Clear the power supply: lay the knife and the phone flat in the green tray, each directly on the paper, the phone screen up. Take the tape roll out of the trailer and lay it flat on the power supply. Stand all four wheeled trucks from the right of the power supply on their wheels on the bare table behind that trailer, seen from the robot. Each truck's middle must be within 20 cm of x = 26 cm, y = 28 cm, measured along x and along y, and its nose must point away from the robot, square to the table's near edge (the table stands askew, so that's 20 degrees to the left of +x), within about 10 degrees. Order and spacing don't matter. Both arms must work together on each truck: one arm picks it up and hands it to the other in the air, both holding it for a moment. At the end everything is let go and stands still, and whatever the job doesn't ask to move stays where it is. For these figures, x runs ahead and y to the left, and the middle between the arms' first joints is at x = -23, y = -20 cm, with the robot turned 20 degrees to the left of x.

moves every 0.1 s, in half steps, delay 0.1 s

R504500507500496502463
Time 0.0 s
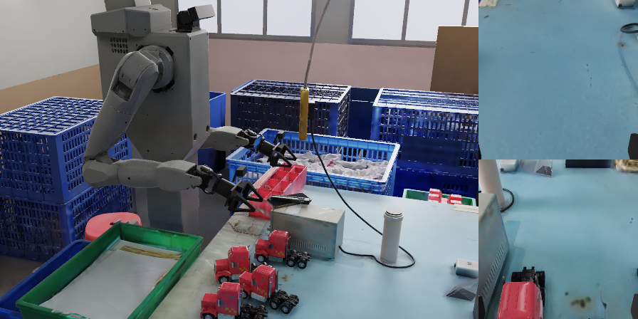C520 R514678637589534468466501406090e367670697 L556682750587537467465500406089e406670802

R508494511498494502463
R518492531500484508477
R526490548499476515500
R537480562497468517500
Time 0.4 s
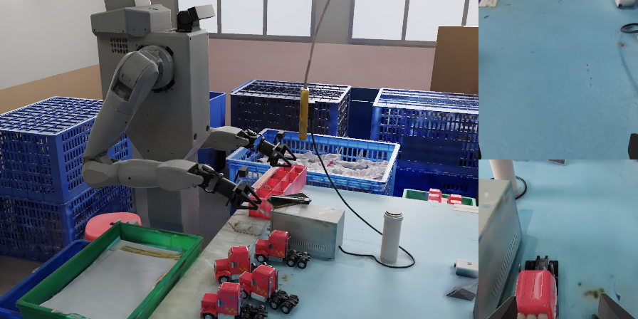C520 R516681642588540476473501404051e367670694 L556682750587537467465500406089e406670802

R543476573496462519500
R544480577496460521500
R545478573496462521500
R543478561495466517500
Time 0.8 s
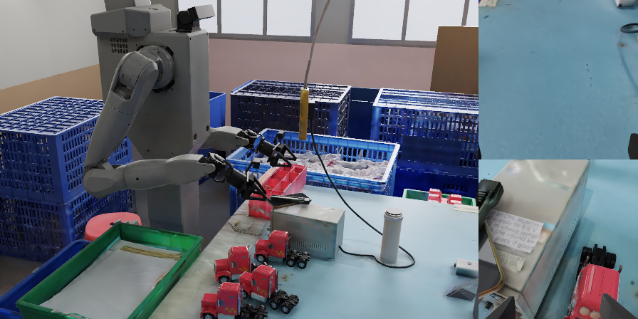C520 R523680660583555500500500400052e373673680 L556682750587537467465500406089e406670802

R541478553496470513500
R528484529496480509500
R519488515497488505500
R513492512497490507500e530454313
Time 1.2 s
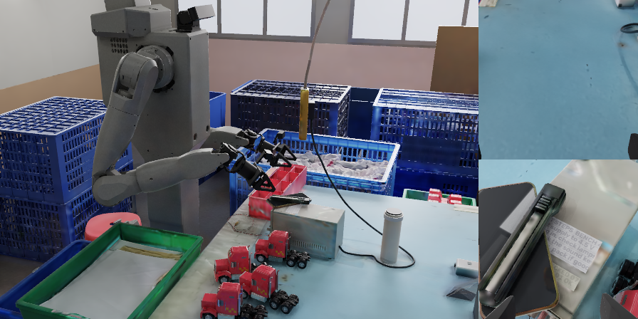C520 R529677672577562515519500402052e383674664 L556682750587537467465500406089e406670802

R512496508496490509500e542442298
R515492505494488509500e555440312
R518492507494486509500e562438329
R515494505494488509500e560444360
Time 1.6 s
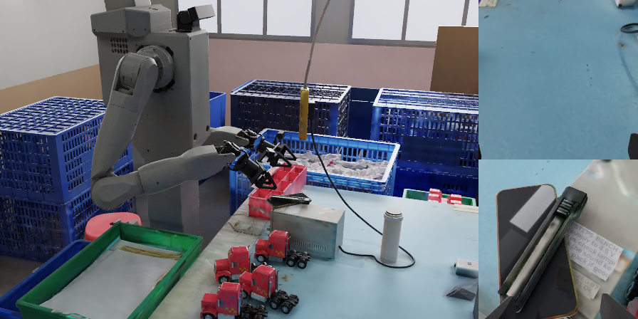C520 R530677677574565520524502403052e388669644 L556682750587537467465500406089e406670802

R516492499493490507500e553452394
R516488489494494501500e539464427
R513486485
R508492490
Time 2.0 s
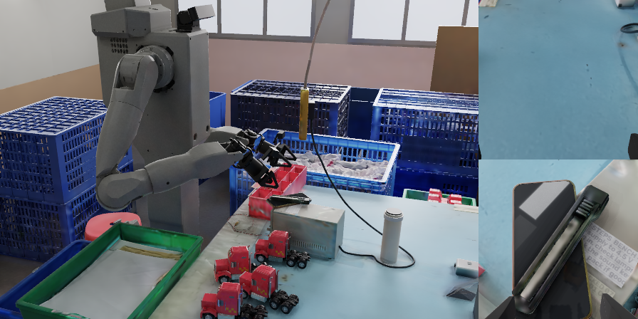C520 R532677678570568523530501405052e396662626 L556682750587537467465500406089e406670802

R504496497e507492486
R504496497e507492486
R505492495
R506490489
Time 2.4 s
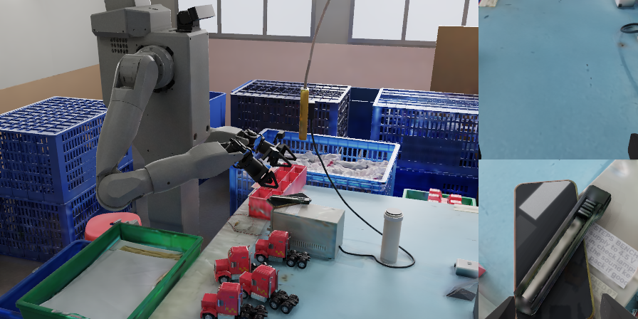C520 R531678680569569524531502405052e396662625 L556682750587537467465500406089e406670802

R505494495
hold
hold
hold
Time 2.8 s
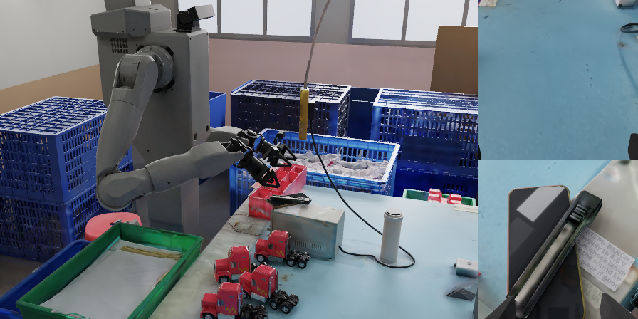C520 R532677678569568523530501405052e396661625 L556682750587537467465500406089e406670802

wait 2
R500502502500504500500
R501504504500508502500
R503508514500516502500e508514519
R504512522502522500500e509522535
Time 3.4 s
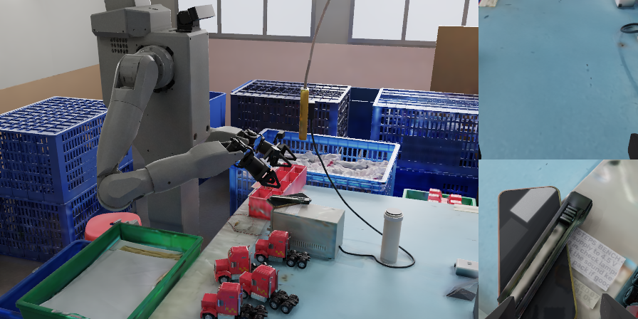C520 R533677677571568518525499403052e397663627 L556682750587537467465500406089e406670802

R505514527502524500500
R512508520502532500500
R509516533504532501500e509542586
R507522537504534501500e511538586
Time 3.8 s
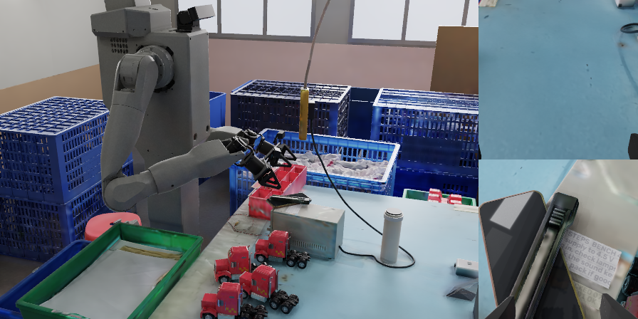C520 R535679680573568500502498400052e398670640 L556682750587537467465500406089e406670802

R526536530504530501500
R549544511502530500500
R551554510504516501500
R551548502
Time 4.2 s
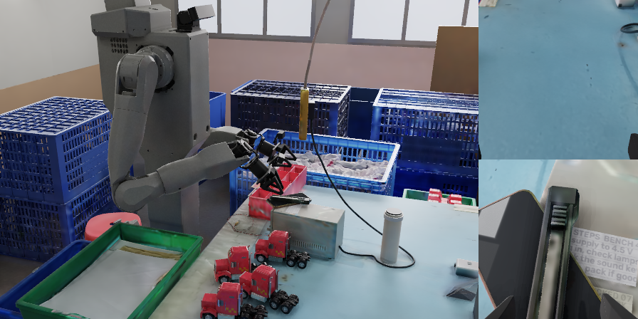C520 R541689685571569489484501401052e403675653 L556682750587537467465500406089e406670802

R541532492
R530520486
R518512497
R510506500
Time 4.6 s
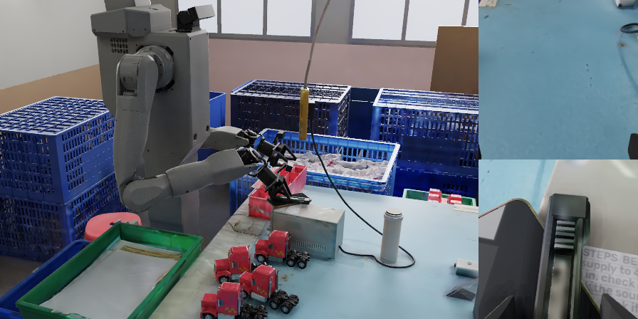C520 R547694683571569489484501401052e407676654 L556682750587537467465500406089e406670802

R506504499500500500460
R502500502500500500460
R500502502500500500463
R500502502500500500474
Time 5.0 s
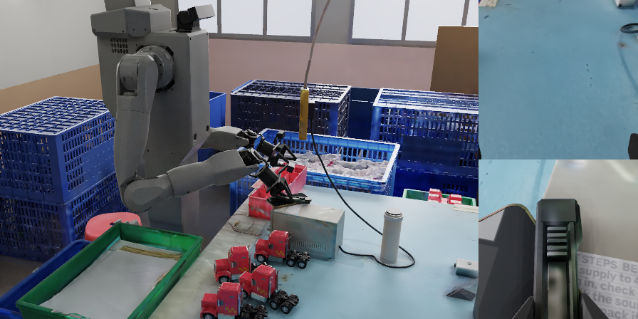C520 R548694682571569489484501401027e408676654 L556682750587537467465500406089e406670802

R500500502500500500474
R500500502500500500474
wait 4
R500488502 L500500500500500500460
R500476500 L498500502500502502460
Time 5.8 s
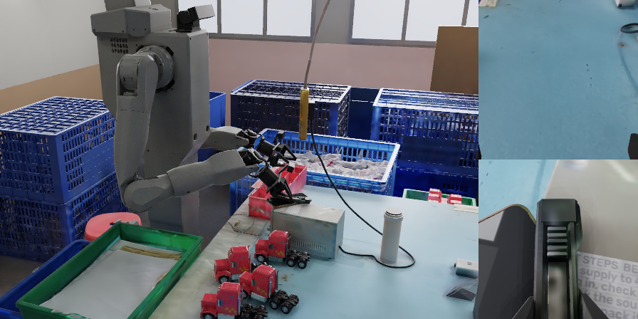C520 R548694683571569489484500401027e409676655 L556682750587537467465500406075e406670803

R500442498 L497502505501504504460
R502412500 L495504505503506506464
R495414497501488496490 L494502511504508509480
R485436499501474496490 L494502513504510509494
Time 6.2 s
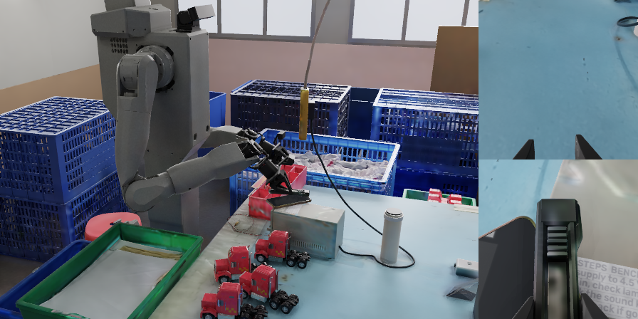C520 R548682684572569491487501401027e409675653 L555683750584541464461499408017e407670805

R475472485498470498490 L493502516504512511500
R471496469494474499490 L489506516505514515500
R473504475496474501490e491434361 L488506521507514515500
R474502481498474498490e499424360 L488506521507516517500
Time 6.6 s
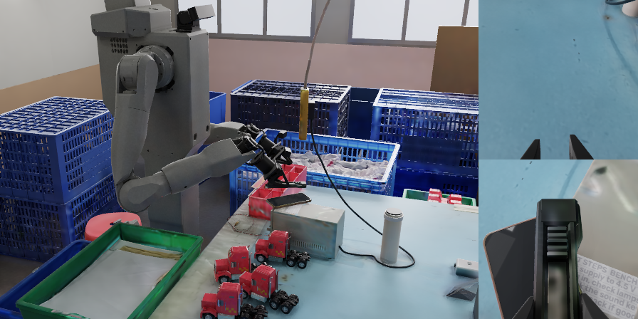C520 R543680683572569505505502400027e408670640 L554684753577549459454498411017e410669812

R476496480498470498490e501414359 L486508521508520519500
R472496471495470497490e496408366 L487508525508520521500
R469498465495468497490e493402373 L487508527508520521500
R467498468496466499490e491400383 L487506525508520521500e550476586
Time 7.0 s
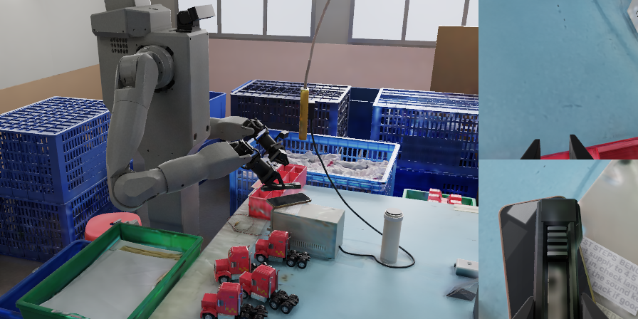C520 R538681682570569519524502403027e407657618 L549687758560563451442493419017e417666826

R461500469496464499490e487398392 L486508523508520519500e552470590
R461500467496462499490e483402405 L487506527510522518500
R459500465497462496490e480406418 L489508529510518518500
R458502463495464497490e479414433 L491508524507516517500
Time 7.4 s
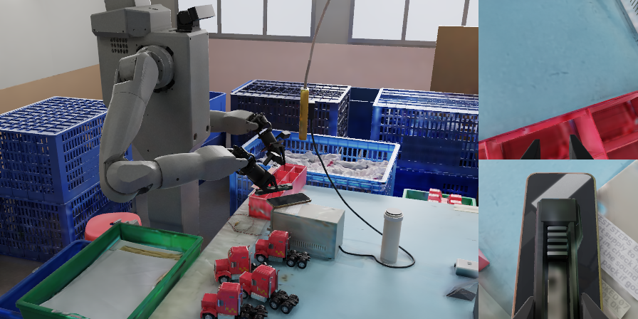C520 R530683681563568537548504412027e405641602 L546689762544573448432489427017e427661841

R458504461496464499490 L493504516505514513500e557452581
R459504465498464498490 L493504516506512511500e562442588
R452506465497462496490 L493506518508512511500e561438584
R446510466496460499490 L491506516506512511500e559442572
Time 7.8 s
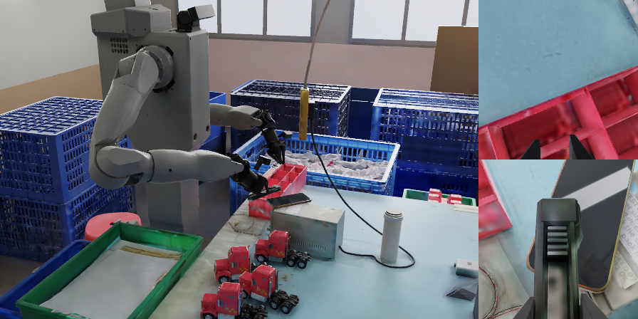C520 R521685677553568551568503427027e401629593 L545688764535576446429484432017e435654852

R440512463496458499490 L491508518506512511500
R439512461498458498490 L491508518506512511500
R429514459498454498490 L489508516507512513500e555442552
R422518456498450498490 L487508515507514515500e564434555
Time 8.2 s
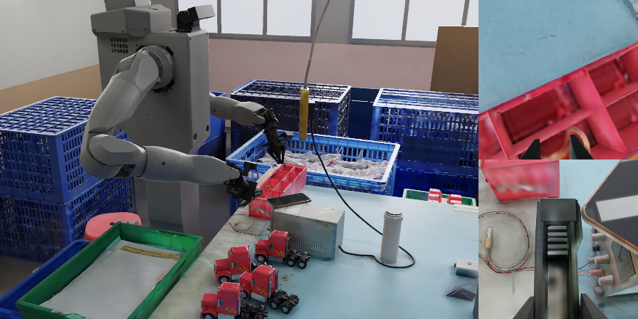C520 R507688672533568566588502453027e397619588 L544690766525580446425481437017e445645863

R412520454498446498490 L492506522509516515500e570428556
R405522453498444498490 L494504524507514513500
R399524453498444500490 L492506522507514513500
R395524451500444500490 L491506516505514513500e570428537
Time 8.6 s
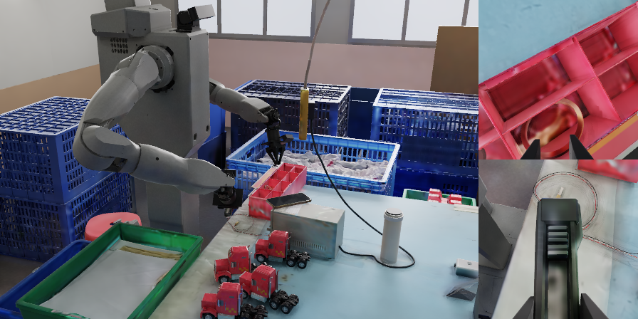C520 R485693664501567574600501498027e393612585 L540692770509585448421474444017e457631873

R388526451500444500490e471484500 L489508514505514515500e581416537
R384528447498444500490e469484500 L494504522509516515500e586410534
R366534451500440500490 L499504525509518515500e586416524
R356538451500440502490 L498506523509518515500e578428515
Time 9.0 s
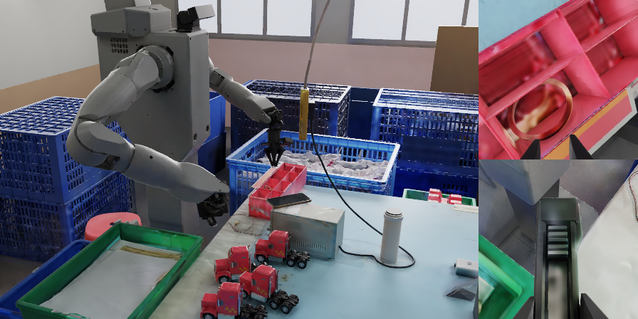C520 R462699654472568568592499540027e389608585 L536695772494586450419466451018e469620877

R359534448500444502490 L502504520509514513500
R367532447498446502490 L507500513506512509500
R367532447498448502490 L505500505504508507500e540472498
R368532451500448502490 L501506506504508507500e538472499
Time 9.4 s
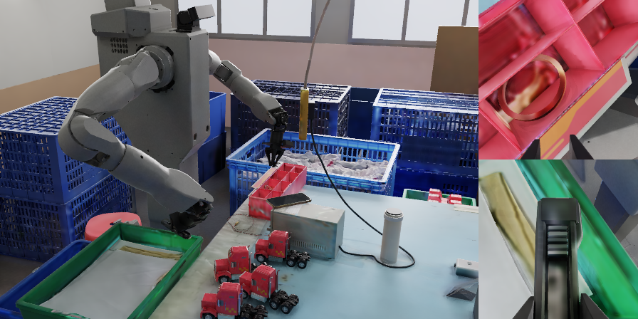C520 R435707642447568550568499573027e383604584 L534697774481587454419460458018e479613878

R380540460500456502490 L504502507503508506500
R400550467500464502490 L515498505502506502500
R435550480502478502490 L508502500503504504500
R459548490500488502490 L496510501503504506500e519494494
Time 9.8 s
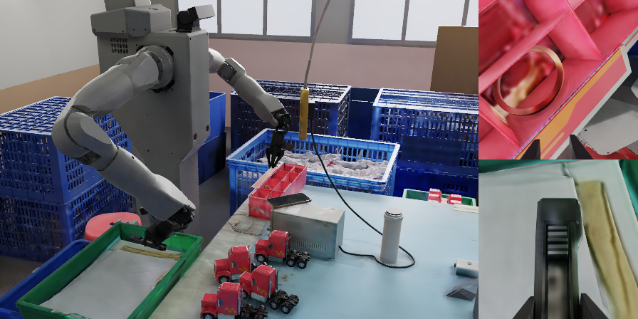C520 R415715635435568534547501588027e380602585 L534698776477587457418458460018e483611877

R485542499 L495510495501504504500e521492494
R506538497501496496490 L503504495500504502500
R521542492499498494490 L518498498
R522550488 L512502498500500500500
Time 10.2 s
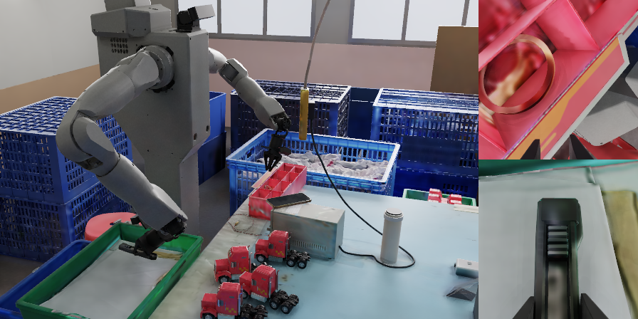C520 R409725635433567532544501590027e383606585 L533701775473587459418456462018e485611876

R516540497e533522500 L501506496
R507526503e524514499 L497506494e516492497
R520512498 L499502494e518484498
R521508494 L507496496
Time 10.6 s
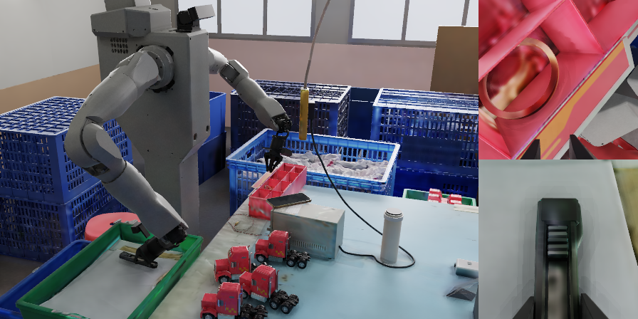C520 R409731635433567532543500590027e387609585 L529704774469586459420453462018e486612875

R508502498 L518488500
R502500502 L510492500
hold
hold
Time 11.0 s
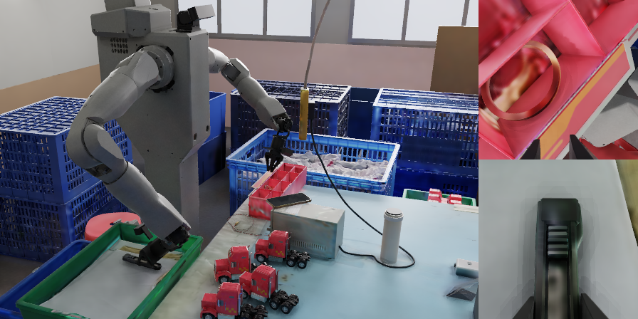C520 R410732634434568531543501590027e388609585 L532702774471586459419455462018e488611875

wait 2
R500500500502500500526
R500500500500500500526
R507498496500498500523
R508500498500498500505
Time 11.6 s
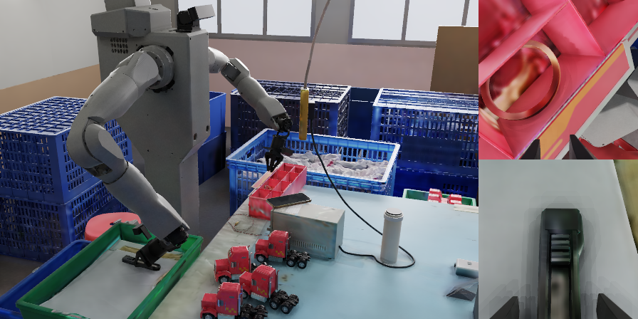C520 R410732634433568531543500590051e388609585 L532702774471586459419455462018e488610875

R506500499e496504503
R496500503e493504504
R484502503
R488500502
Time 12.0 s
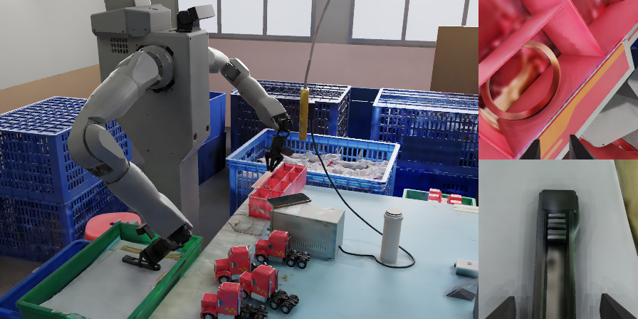C520 R411732634433568531542500591051e389609585 L532702774471586459419455462018e488610875

hold
R507486496
R506472499
R513440506500508498500
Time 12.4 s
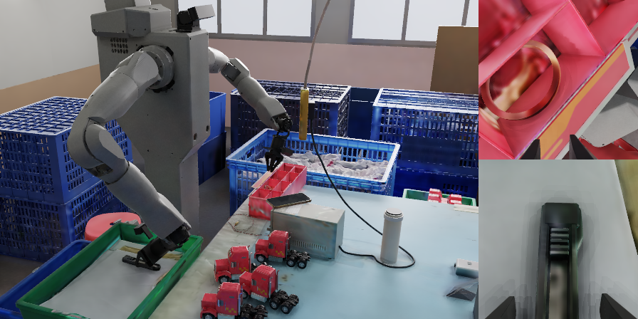C520 R411730635433567531542500591051e387607584 L532702774471586459419455462018e488610875

R524414506498516498500
R564420516496534499539 Le512488500
R595440528496548499539 Le514484499
R618456542496558499525e502500500 L506498499502502500500
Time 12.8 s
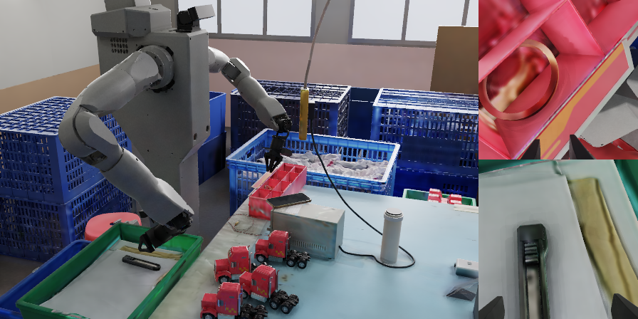C520 R418716638439567542558502581075e385600583 L531703775470586459420454462018e488610875

R628458550496562499506e504506501 L509498496
R624460559496570503500 L498508490506500501500
R610464562498566502500 L489516488509500504500
R604466553498560500500 L487516484507502503500e518512486
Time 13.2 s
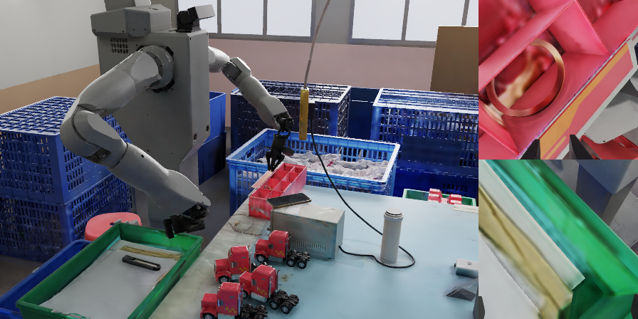C520 R446708647465570562589503546090e387601583 L533702774471588462419456461018e490610875

R611464547498558498500 L489514486505502503500e524494489
R617462544496556499500 L496506491
R609464548498554500500 L509498492504500499500
R603464549498552498500 L507502495e529480492
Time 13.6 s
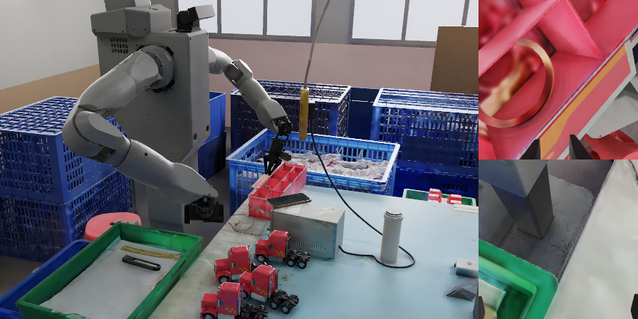C520 R471700657497572569600505499090e389602582 L532704771470589465419457460018e493611873

R601466547498552498500 L497506496504500501500e531480492
R603464547498552500500 L503504495506500501500
R603464549498552500500e525546511 L509500494
R597466548500548498500e525554515 L509500494504500499500
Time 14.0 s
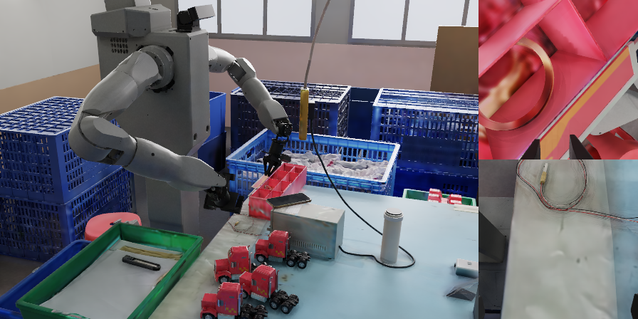C520 R494693664524574562592502461090e394607583 L530706771468589468420456459018e497609871

R587474550500550502500 L505502493504500499500
R564486555501542506500 L501504494504500501500
R565480550500538502500 L503502493504500501500
R571474541500536498500 L507500493504500499500
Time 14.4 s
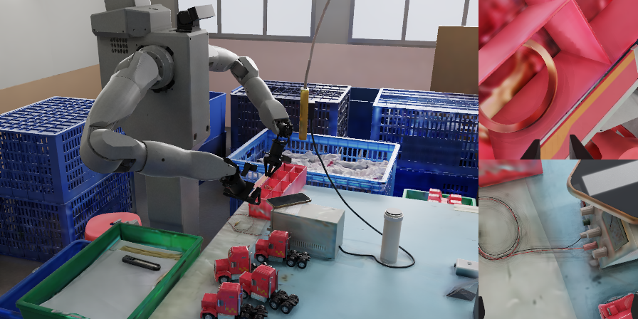C520 R509689671542575551576502435090e399617586 L530707771467590470420457458018e501607870

R565476540502534500500 L506500491504502499500
R557486542502530502500 L502502491504502501500
R555490542502528502500 L502504491
R559496541502526502500 L504502491504500499500
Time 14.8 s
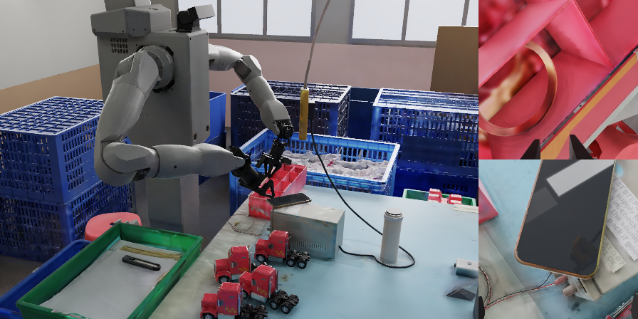C520 R525683677555575536554500416090e409630593 L530707769466590474420458458018e505605868

R561502541500526502500 L503502493
R552514537500520502500 L499502496
R544520536504512501500e549534531 L504500497
R529522523502506502500e540506508 L494506503
